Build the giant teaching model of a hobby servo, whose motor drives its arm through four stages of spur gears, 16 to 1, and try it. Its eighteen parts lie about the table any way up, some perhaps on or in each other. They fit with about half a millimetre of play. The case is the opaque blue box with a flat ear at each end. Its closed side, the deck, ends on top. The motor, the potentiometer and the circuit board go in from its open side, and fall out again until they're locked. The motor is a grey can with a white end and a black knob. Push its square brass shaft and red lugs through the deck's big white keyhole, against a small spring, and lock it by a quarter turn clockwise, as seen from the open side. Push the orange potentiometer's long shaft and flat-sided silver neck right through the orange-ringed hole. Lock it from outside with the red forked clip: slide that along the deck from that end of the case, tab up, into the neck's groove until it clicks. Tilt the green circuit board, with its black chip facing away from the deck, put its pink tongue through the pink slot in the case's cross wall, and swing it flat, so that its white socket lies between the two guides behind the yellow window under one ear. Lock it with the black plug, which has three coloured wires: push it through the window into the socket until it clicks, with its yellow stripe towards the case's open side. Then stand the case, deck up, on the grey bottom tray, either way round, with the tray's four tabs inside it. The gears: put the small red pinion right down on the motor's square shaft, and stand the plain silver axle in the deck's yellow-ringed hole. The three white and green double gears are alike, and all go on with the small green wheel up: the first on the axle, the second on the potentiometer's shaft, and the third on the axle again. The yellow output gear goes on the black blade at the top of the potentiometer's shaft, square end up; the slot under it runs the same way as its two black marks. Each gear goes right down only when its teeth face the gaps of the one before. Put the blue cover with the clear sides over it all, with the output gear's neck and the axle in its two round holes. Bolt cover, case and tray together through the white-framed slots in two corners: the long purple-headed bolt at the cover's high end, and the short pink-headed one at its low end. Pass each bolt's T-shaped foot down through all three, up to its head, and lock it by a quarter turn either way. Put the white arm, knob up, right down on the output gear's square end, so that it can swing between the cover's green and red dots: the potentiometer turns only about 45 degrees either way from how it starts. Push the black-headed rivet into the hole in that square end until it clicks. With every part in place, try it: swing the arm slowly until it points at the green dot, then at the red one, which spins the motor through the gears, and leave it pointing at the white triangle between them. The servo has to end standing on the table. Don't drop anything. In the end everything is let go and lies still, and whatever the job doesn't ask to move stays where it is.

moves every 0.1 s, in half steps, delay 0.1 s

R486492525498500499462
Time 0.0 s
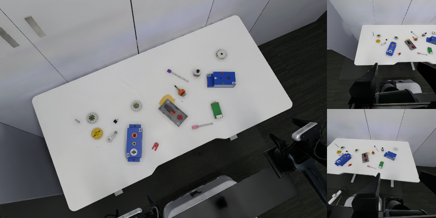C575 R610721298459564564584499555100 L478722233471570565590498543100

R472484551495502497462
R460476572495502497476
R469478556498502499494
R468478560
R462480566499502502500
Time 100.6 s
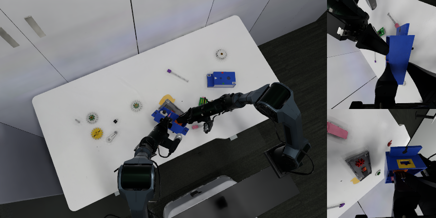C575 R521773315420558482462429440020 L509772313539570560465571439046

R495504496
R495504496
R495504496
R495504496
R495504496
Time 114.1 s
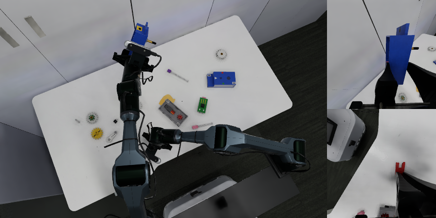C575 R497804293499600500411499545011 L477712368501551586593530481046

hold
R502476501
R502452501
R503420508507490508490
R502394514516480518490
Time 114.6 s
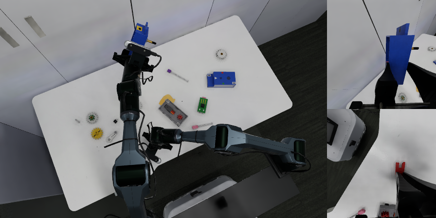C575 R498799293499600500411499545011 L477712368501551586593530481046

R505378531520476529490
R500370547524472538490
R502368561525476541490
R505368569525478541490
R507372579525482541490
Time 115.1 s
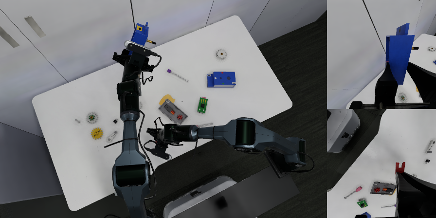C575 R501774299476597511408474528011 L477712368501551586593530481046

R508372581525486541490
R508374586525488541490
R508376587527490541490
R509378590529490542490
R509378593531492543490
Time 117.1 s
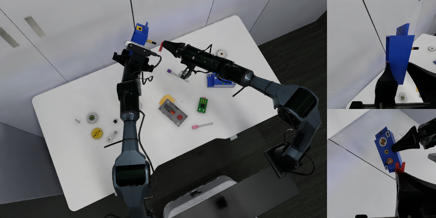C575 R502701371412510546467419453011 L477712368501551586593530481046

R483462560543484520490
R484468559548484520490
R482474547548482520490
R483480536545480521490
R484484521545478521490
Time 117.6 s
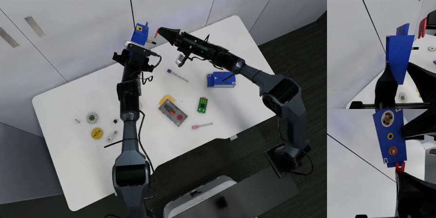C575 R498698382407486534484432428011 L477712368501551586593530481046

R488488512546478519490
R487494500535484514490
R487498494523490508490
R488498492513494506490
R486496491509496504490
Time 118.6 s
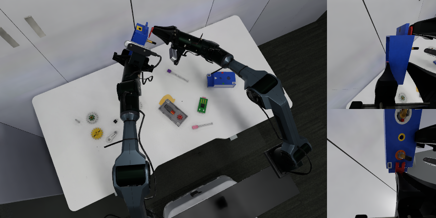C575 R493701382406472519499447415011 L477712368501551586593530481046

R497488496505498503490
R499488497
R499488497
R499492497
R499492497
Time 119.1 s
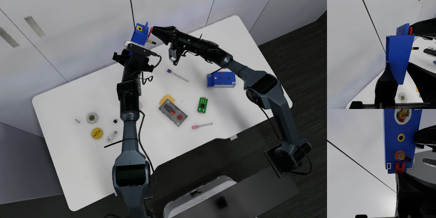C575 R493700382406471519499448415011 L477712368501551586593530481046

R498496499
hold
hold
hold
hold
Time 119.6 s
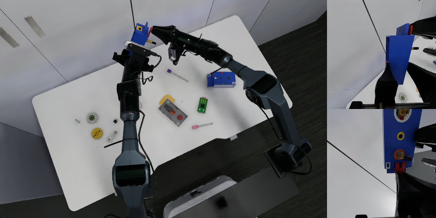C575 R492700382406470518500449414011 L477712368501551586593530481046

hold
R496504500
R490508498500502500490
R488512497
R486514496
R490512498
R493512497
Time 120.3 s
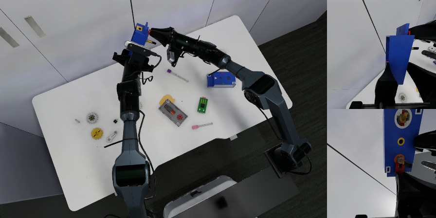C575 R490702380406470517500450413011 L477712368501551586593530481046

R493512497
R494514495
R492518494
R491522491
R491524491
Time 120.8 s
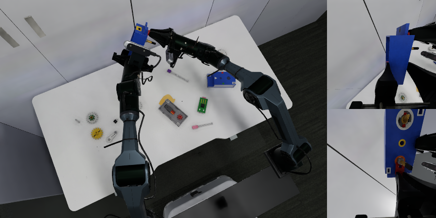C575 R490703380406470518499451413011 L476712368501551586593530481046

R492522489494500499490
R493516490
R493516492
R494514493
R495510496
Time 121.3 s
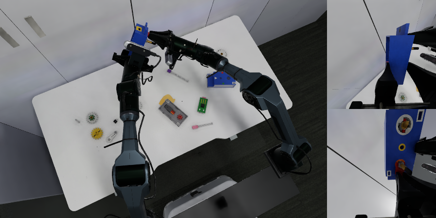C575 R489705380407470518499450413011 L476713368501551586593530481046

R495510496
R497506496
hold
hold
hold
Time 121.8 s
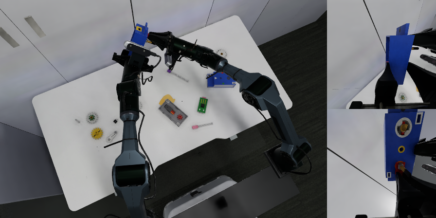C575 R489706379407470519499448414011 L476713368501551586593530481046

hold
R498502499500500500514
R498502499500500500510
R498502499500500500507
hold
R504498506
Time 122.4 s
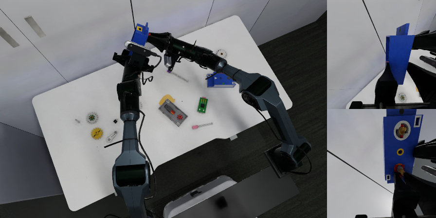C575 R488706378406470518500448414020 L477713368501551586593530481046

R504498506
R504500506
R503498504
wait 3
R524506500500502500532
R549514499500502500532
R566518496502502501519
R573508495
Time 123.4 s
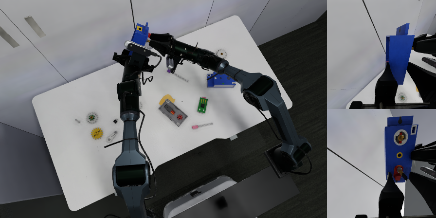C575 R493711377406473519498447415051 L477713368501551586593530481046

R561494507488504503500
R547486518472506502500
R538482527460510501500
R534486531453512500500
R534496536450514499500
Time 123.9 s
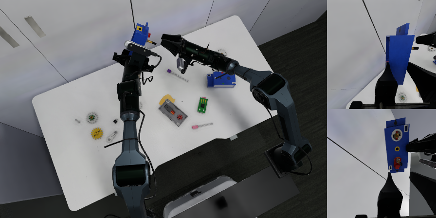C575 R502710380407477528494435425051 L477713368501551586593530481046

R536502537449514500500
R537506535448514502500
R538508533450514503500
R538510531449516505500
R538512531449516505500
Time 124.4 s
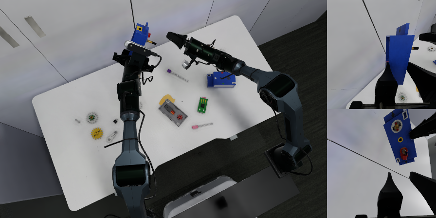C575 R508712385410488542488414451051 L477713368501551586593530481046

R537514529448516507500
R538516527450518508500
R539518525450518508500
R538520522450518508500
R539522520451518510500
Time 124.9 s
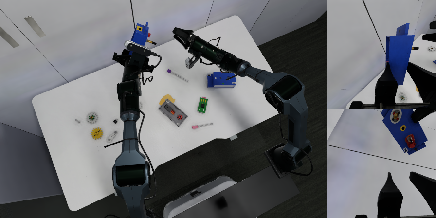C575 R514716389415500553487403480051 L477713368501551586593530481046

R540522519451520510500
R541524517451520510500
R542526515453522511500
R541528512452522513500
R540530510452522513500
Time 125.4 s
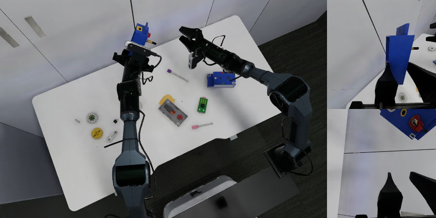C575 R521722392423515562493401515051 L477713368501551586593530481046

R539530507452522513500 L511514490498506514490
R539530507454524514500 L520526481497512530490
R539532505454524514500 L536536470498520541490
R539534503454524514500 L550544468498526546490
R540536499456526515500 L560544466499530544490
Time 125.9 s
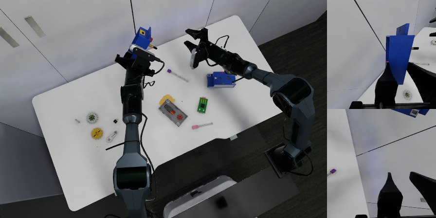C575 R527729393431530566504411545051 L479716365499551586585545474046

R539536496456526515500 L562542467500530542490
R537536493456526513500 L564540468500532542490
R532536488456526513500 L564538466501532540490
R532538488456526513500 L565540464502534538490
R531538486456528513500 L565542464502536538490
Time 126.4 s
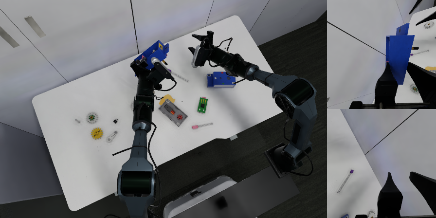C575 R534738392441545567520428566051 L491723358504551586563566459046

R530540483458528514500 L565544464504538539490
R531540481458530514500 L564546462505540537490
R531540477458530514500 L563548461504540535490
R529540476459530512500 L563550459503540532490
R528540473459530512500 L560554457503540532490
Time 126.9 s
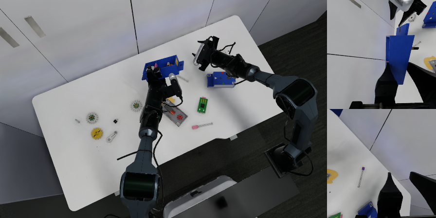C575 R540747389450559564540451577051 L501731352514550586533579449046

R526542473459530512500 L558556456503540532490
R525542470460532510500 L550560455503542532490
R522542466460532510500 L544564454503542530490
R521544464461532508500 L538572452502544529490
R522546462461532508500 L533580449500544529490
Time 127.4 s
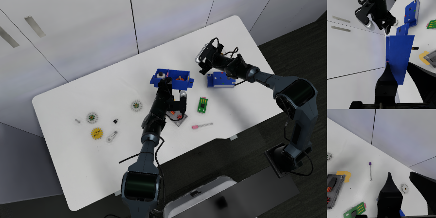C575 R545755384459572556560475576051 L511739344529549582502585448046

R523548460460534505500 L525590447499544526490
R522552457461532504500 L517596444499544526490
R521554455461534504500 L509600443500544524490
R519556454462532502500 L505600438499546522490
R520556452459536503500 L496600438499548517490
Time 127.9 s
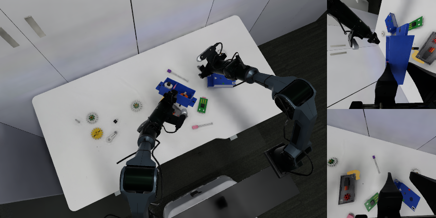C575 R549763377467583546577495564051 L514753335545552573473585455046

R519556449460536501500 L492602437500548513490
R517552449460536501500 L489594439502550510490
R515550450462536500500 L490588442506550507490
R513548449463536498500 L495572449509548504490
R510546450463536498500 L501556461513548501490
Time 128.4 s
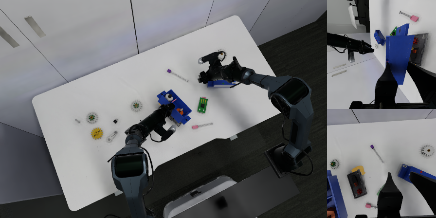C575 R553772368475592532589508545051 L512766327562552559458585470046

R509544449464536496500 L504536473509532500490
R509544449464538496500 L508524479503518499490
R508544446465538495500 L508518484498506499490
R506542445466538493500 L504518486
R505542443465538490500 L504520486
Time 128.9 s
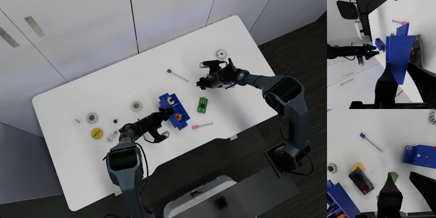C575 R555782358484598513598514515051 L511770324571548552454587483046

R503540442465538490500 L503518488
R502538444468534489500 L502514490
R502532448469530490500 L502508492
R501526456476526491500 L501504494
R501516470484516492500
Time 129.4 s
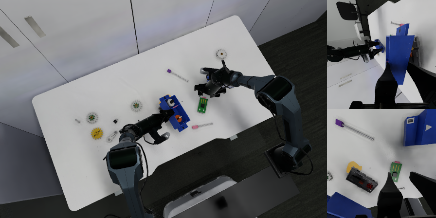C575 R555789348491600497599509490051 L512772323572548550454587482046

R501514474487514494500
R500512476487512494500
R500512476487512494500
R500512476488512492500
R500512476488510492500
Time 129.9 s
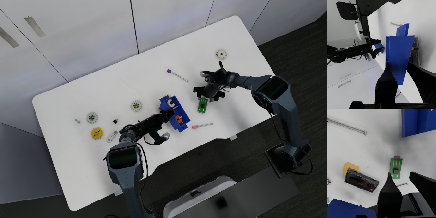C575 R554791345493599491598505482051 L512772322572549550454587482046

R500512476488510492500
R501510478489510495500
R501506483491506496500
R501504487495504497500
R502502490
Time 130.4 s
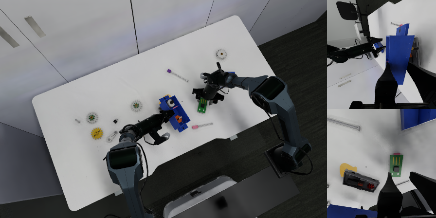C575 R554792342495599487597502477051 L512772322572548550454587482046

R503502493
R503502493
R503502493
R503502493
R503502493
R502500496
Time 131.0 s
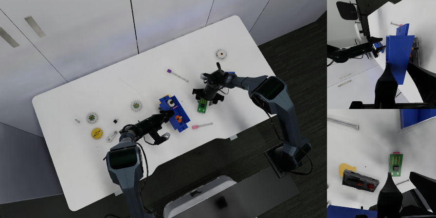C575 R554793342495599486597501476051 L512772322572548550454587482046

hold
hold
hold
hold
R501516498498500499487
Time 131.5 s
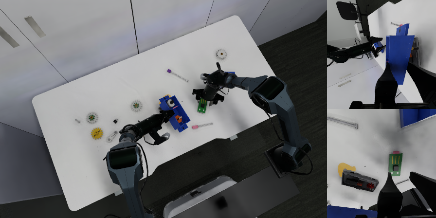C575 R554793341495599485597501476051 L512772322572548550454587482046

R499528497498500499487
R499534497498500499492
R495528502
R490520507
R489516508505500504500
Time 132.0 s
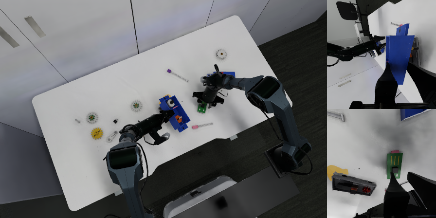C575 R556798339498598482597497475039 L512772322572548550454587482046

R489516510505500504500
R489518510505500504500
R489518508505500504500
R489514508505498504500
R491508509505498504500
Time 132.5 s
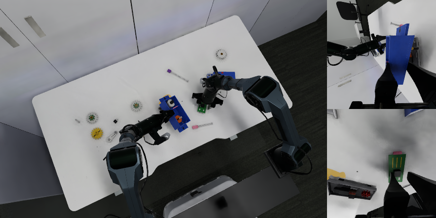C575 R556802339498598482597497475039 L512772322572548550454587482046

R490502511505498504500
R490500511505498504500
R490500511505498504500
R493500510505498504500
R494500508
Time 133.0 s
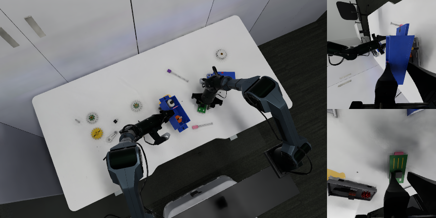C575 R555802339497598483597498475039 L512772322572548550454587482046

R496500505
hold
hold
hold
R500500500500500500461
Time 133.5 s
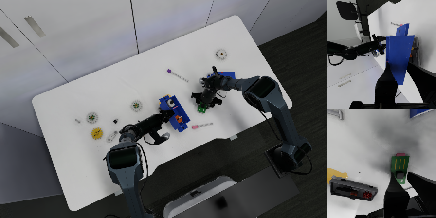C575 R554802340496599484597500476039 L512772322572548550454587482046

R502500501500500500461
R500500500500500500476
R500500500500500500486
R500500500500502500486
R500500500500502500486
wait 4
R502476501
R502452501
R488420488501486507490
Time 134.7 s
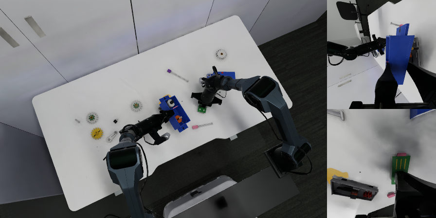C575 R554800341495599485597501475015 L512772322572548550454587482046

R474398475498472514490
R469396463498460519490
R463400456494456522490
R465412453494454522490
R466418451494454522490
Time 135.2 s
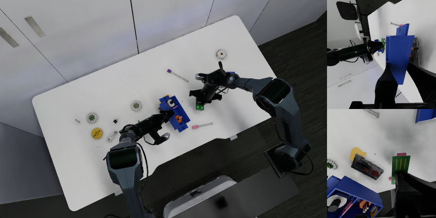C575 R546781337485597483599515496015 L512772322572548550454587482046

R467428449494454522490
R467434449493454523490
R467444449493454523490
R464448450493454523490
R463454452493454523490
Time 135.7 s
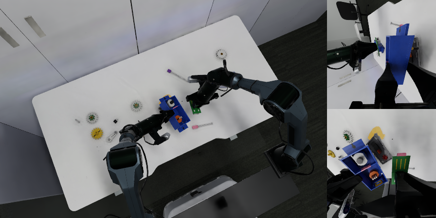C575 R539770329476594475592530523015 L512772322572548550454587482046

R461458451493452523490
R474468466494466517490
R476476467494468517490
R478480467492470516490
R478484467493470514490
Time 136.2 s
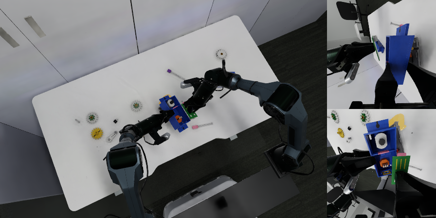C575 R533765323470589466580543542015 L512772322572548550454587482046

R480496471493476510490
R484504477495484506490
R486508482496488505490
R489508486496490503490
R488508488496492503490
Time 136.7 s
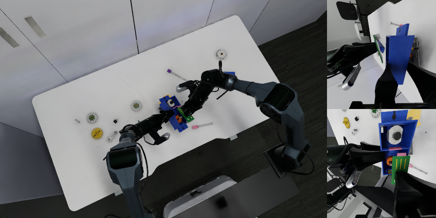C575 R529766319470587461574547548015 L512772323572548550454587482046

R488508488496492503490
R490506489496494503490
R493502490499494502490
R494498493
R495496496
